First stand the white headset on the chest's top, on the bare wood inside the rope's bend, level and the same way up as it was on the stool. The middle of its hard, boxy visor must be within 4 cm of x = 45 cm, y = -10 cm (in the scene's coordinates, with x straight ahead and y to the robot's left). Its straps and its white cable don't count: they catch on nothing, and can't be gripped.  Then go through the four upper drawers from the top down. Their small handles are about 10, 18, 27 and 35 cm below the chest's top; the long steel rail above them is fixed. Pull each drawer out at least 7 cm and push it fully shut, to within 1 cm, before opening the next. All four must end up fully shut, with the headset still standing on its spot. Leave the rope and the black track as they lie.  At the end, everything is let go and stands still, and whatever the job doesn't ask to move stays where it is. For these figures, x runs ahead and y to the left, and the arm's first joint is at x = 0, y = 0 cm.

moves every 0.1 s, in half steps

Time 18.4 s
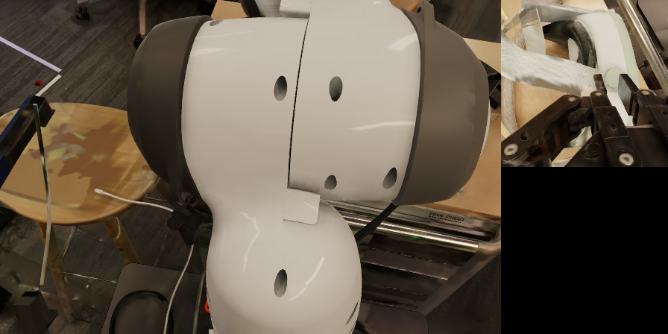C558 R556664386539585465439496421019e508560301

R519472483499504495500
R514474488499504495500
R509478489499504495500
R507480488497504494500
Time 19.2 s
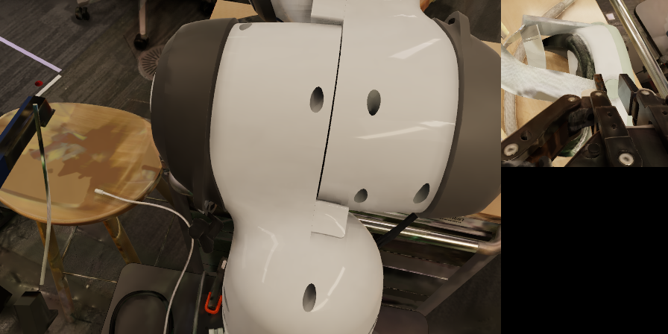C558 R558661384540584464438497422019e512559299

R501492498
hold
hold
hold
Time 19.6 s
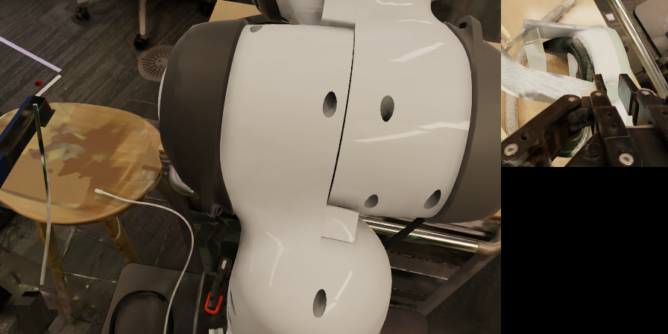C558 R558660384540584464437497422019e513559298

hold
hold
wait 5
R503504495498504499500e494500503
R506510478497514498500e489502507
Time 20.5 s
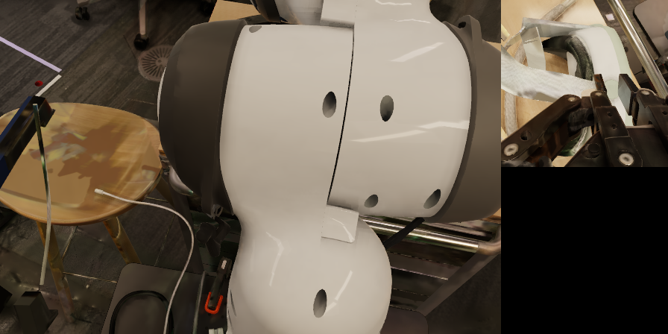C558 R558660383540584464437497422019e513559298

R510520455493528496500e483504513
R512534428489544496500e473506521
R511548399484562495500e462508533
R504558375481578493500e455514545
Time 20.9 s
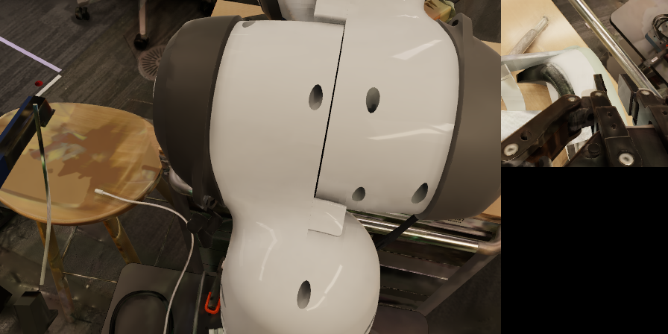C558 R559664372533581451421495438019e512560300

R497564356474594489500e447520557
R486566343468606483500e444526571
R472566335461618479500e446536587
R453564335454626475500e451544599
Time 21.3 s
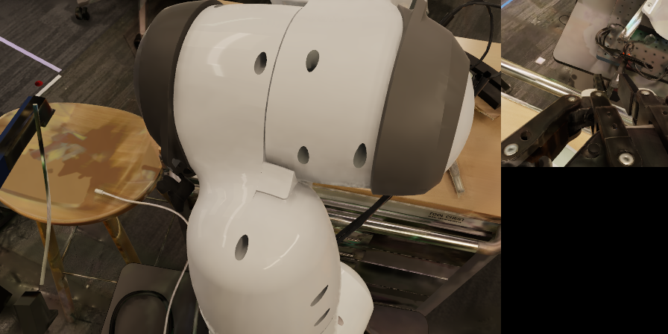C558 R557671348504569428401495489019e507562307

R435562343446632473500e461556609
R419558359437638472500e472566618
R406556379430642473500e487578627
R400554406422644475500e504590630
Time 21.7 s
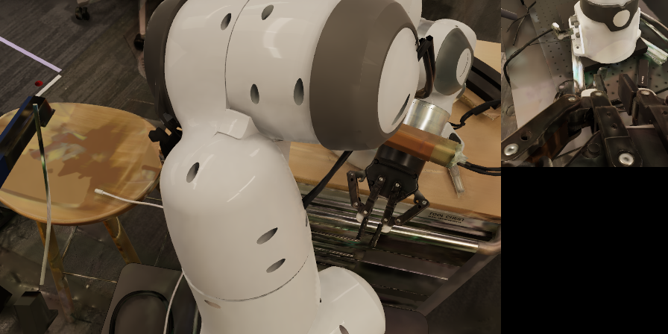C558 R543677325457547423418515555019e504569320

R402552435416644481500e522600632
R409552465410644486500e543610628
R422552494407642492500e560618622
R443556517407638501500e576626610
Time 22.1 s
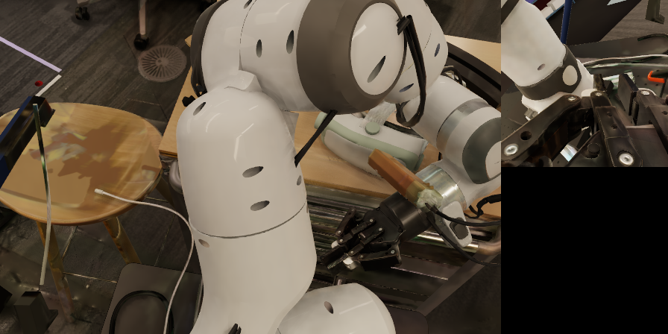C558 R528682319412522457474553581019e510582336

R468560534409634509500e589630597
R494564545412630515500e601634581
R521568547418624521500e608634564
R543570542425618525500e610632549
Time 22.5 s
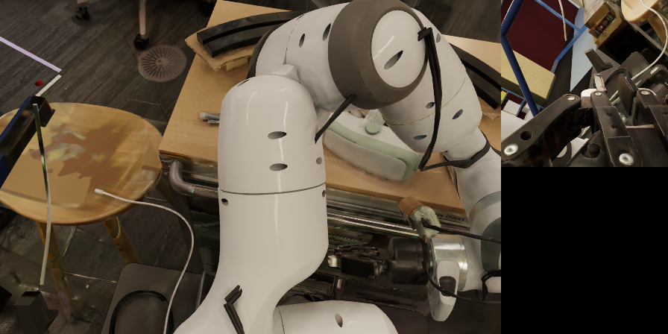C558 R526688326401507514513584553019e523597346

R561570534434610528500e611628533
R573568522442602531500e607622519
R578566509452592530500e601614506
R578562498460582528500e592604498
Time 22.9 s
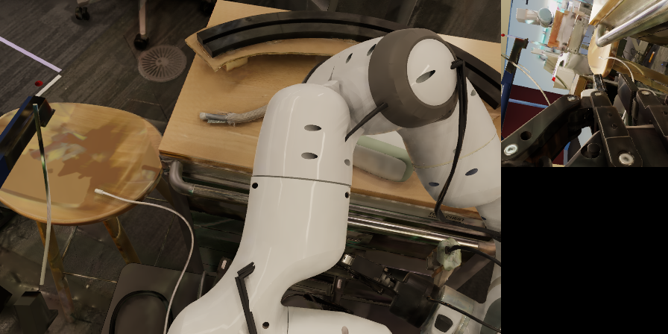C558 R535694330418503558516597518019e537612349

R573558490467572525500e580594491
R565552485474560520500e566580490
R553544485479548516500e551564488
R538536487486534508500e536546491
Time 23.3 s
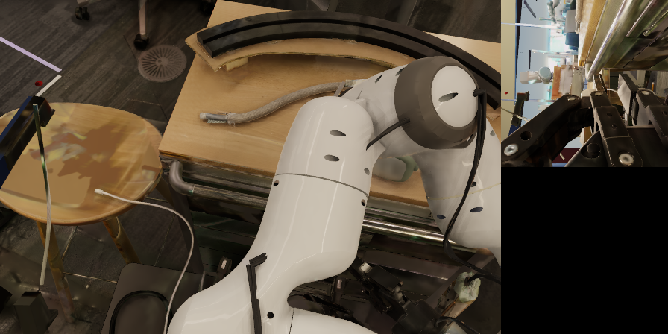C558 R543699329437503577507600502019e546622348

R524530491491522504500e522532494
R516524493496514500500
R512522495497510498500
R512522495498510496500
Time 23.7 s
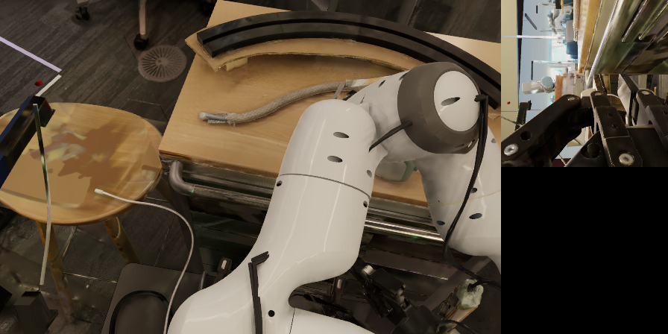C558 R544700328439503579505600500019e547624348

R512522495498510496500
R510522494498510496500
R510518492498508496500
R507514492497506498500
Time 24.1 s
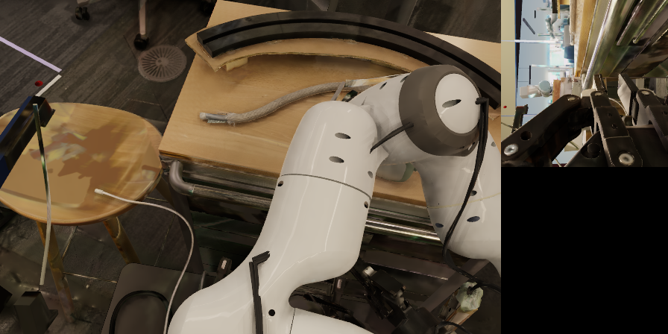C558 R545702328442504581506600499019e548625348

R504508493
R502504497
hold
hold
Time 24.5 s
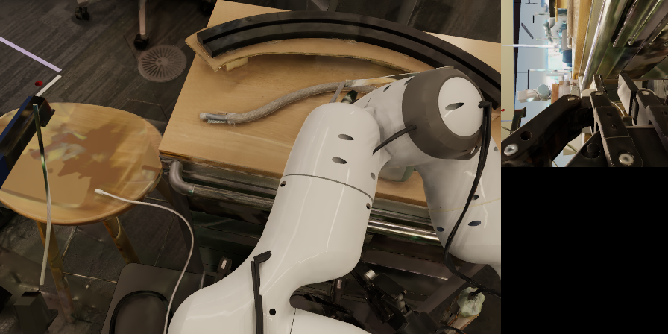C558 R546702327443505582506600498019e549626347

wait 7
R504520521502500497500
R511538541504502493500
R516554556504504493500
R516560563504504493500
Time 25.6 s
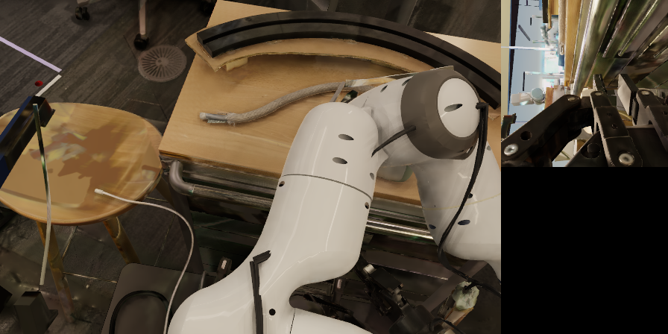C558 R548708333445506583510600499019e548627348

R519560567503506495500
R522558569503510495500
R523554567502512497500
R520542556502510497500
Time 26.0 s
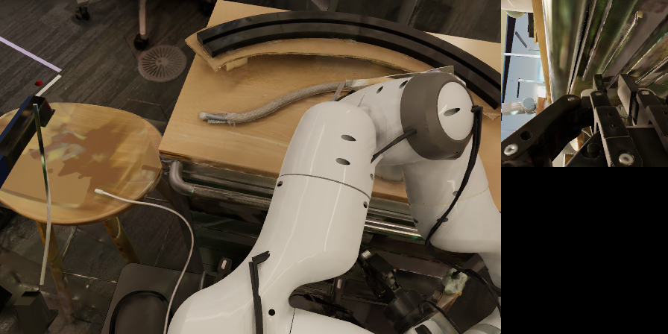C558 R550718343449506586513599500019e546628349

R518534548500518504500
R518528541499522509500
R517526534499526513500
R516516521500522512500
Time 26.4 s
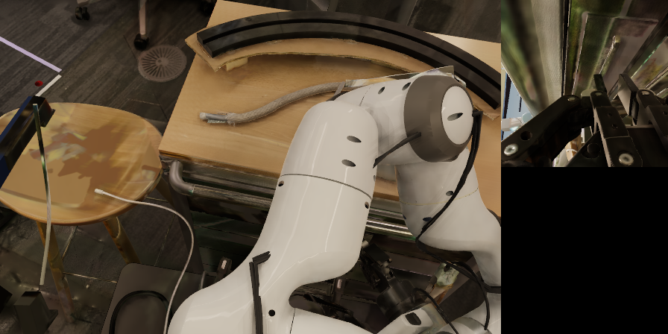C558 R552723351456505590510600499019e546628349

R516506516500516507500
R517498515501512503500
R516494516501508503500
R512494519502506501500
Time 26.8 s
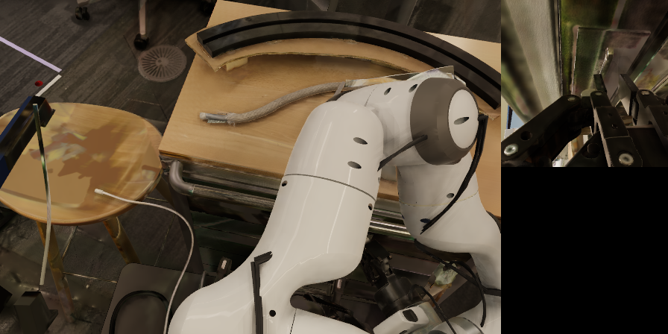C558 R553724353459504591507600499019e546628349

R509496512
R509498512
R508500514
R508500514
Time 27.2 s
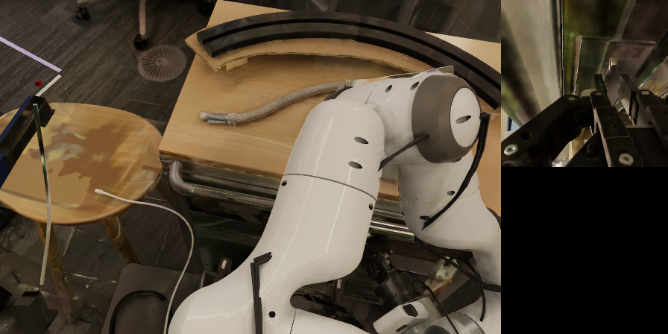C558 R554723355460503592507600500019e546626349

R507500509
R504500505
R504502500
R504502500
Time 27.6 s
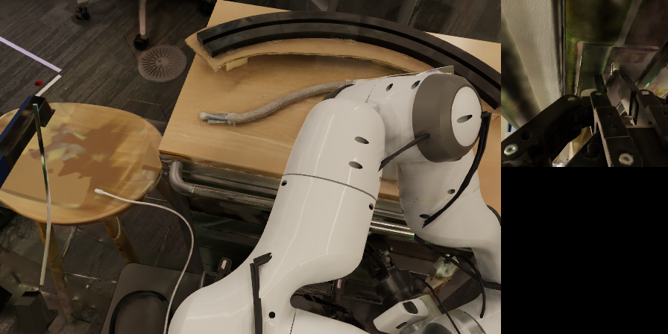C558 R554723356460503592507600500019e546625349

R503502499
hold
hold
R503500499
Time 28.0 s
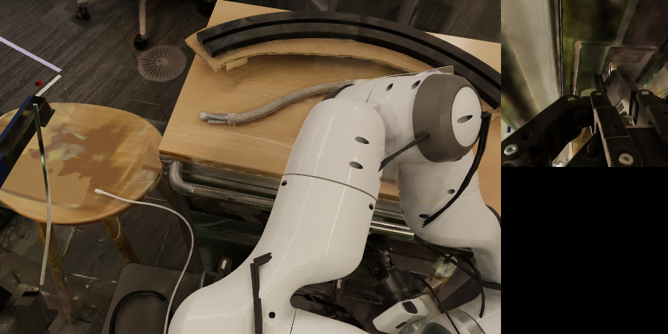C558 R554724356460504592507600499019e546625348

R505498499
R503498499
hold
hold
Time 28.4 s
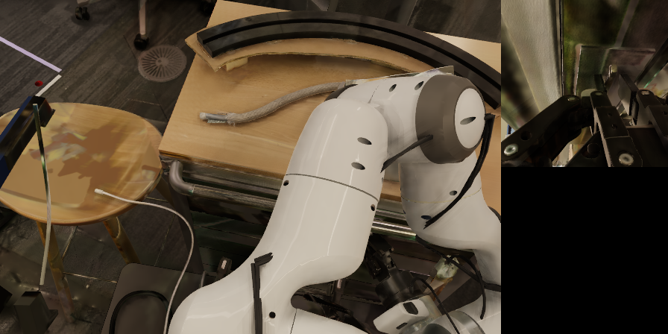C558 R555723356461503592507600499019e547625348

hold
hold
R498498499498500499481
R501498498498500499481
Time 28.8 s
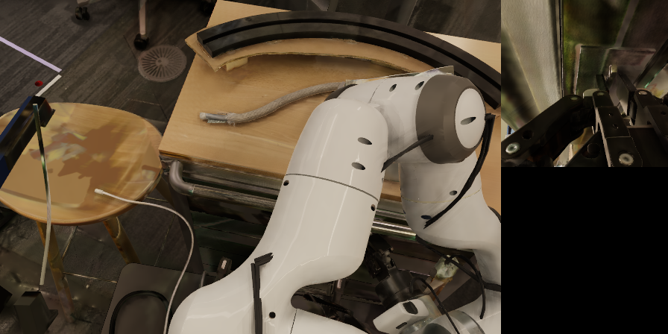C558 R555723356461503592507600499012e547625348

R499496497497500501484
R500498496497500501493
R496498479483500501493
R493498461469498505493
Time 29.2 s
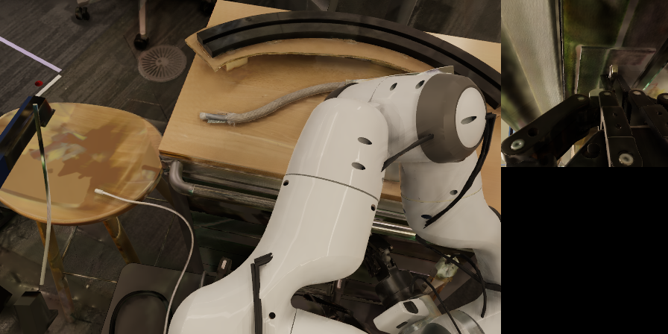C558 R555723356462505592505600497007e546623348

R490498450462498505493
R487498443459498503493
R486498441460498504493
R486498441463498504493
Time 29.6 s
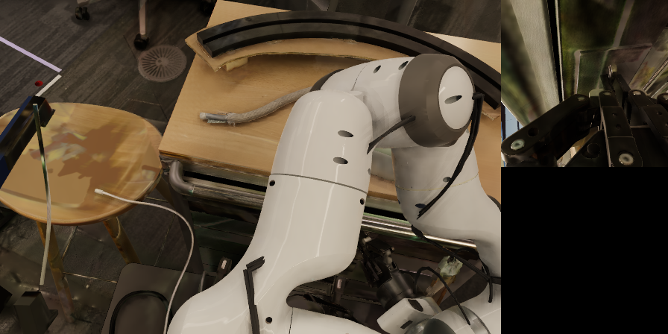C558 R553723351462519590500598480007e541618349

R486498438466496503493
R486498438468496502493
R486498441472496500493
R488498449478494498493
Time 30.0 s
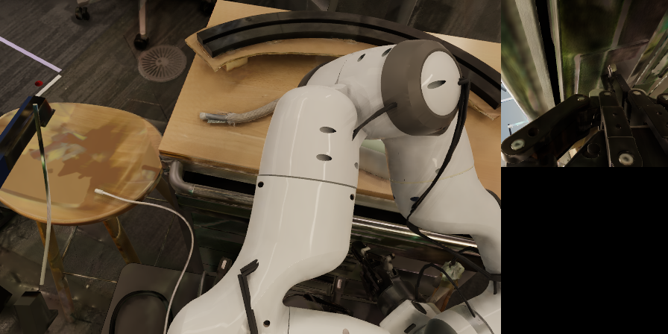C558 R552723345461529587497594467007e537614350

R489498456482494499493
R491498460484494500493
R492498463484494500493
R492498463485494498493
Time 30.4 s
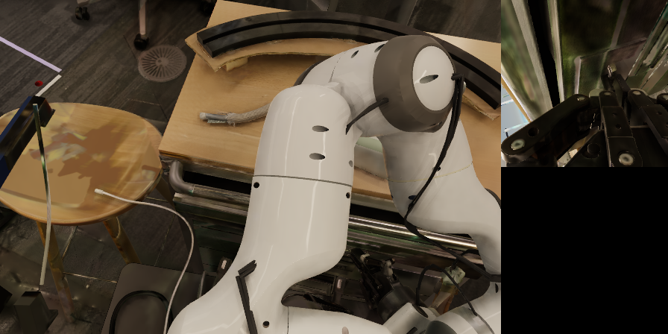C558 R551723342461534586495592462007e535613350

R492498463483492497493
R493498465485492498493
R494498471488492497493
R495498476490492497493
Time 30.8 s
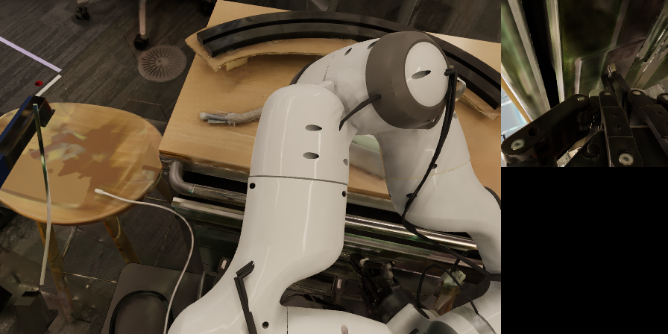C558 R551723339461537584495591458007e534613351

R496498479493494496493
R495498481493492496493
R496498484496494495493
R497498489498494496493
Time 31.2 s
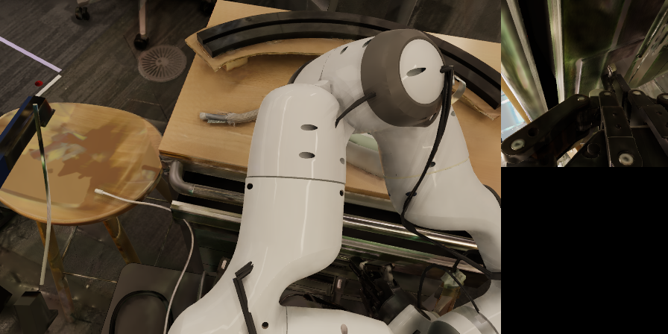C558 R550723337460540582496589455007e533613351

R499498495
hold
hold
hold
R505500524515498495493
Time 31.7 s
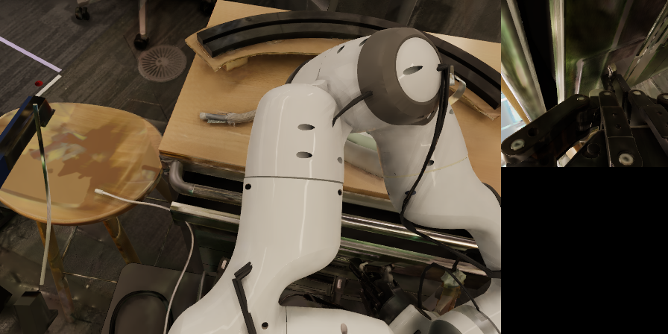C558 R550723337459541582497589454008e532612351

R510500546525498494493
R516500567537500492493
R520500584545502494492
R518500583543504498492
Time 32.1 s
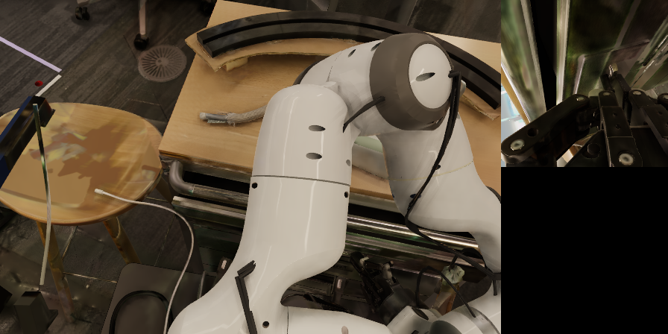C558 R551723341459534585503593464008e535614350

R519500578543504498492
R517500570540504498492
R515500565540504498492
R514500559537504501492
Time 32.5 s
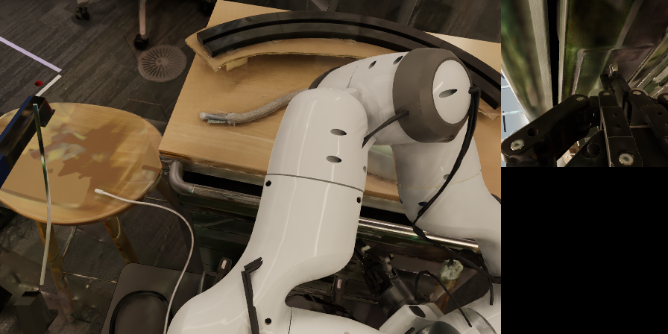C558 R553723347459522589507597479008e541617349

R513500549530504501492
R510500546527506502492
R510500546527506502492
R511500548530506501492
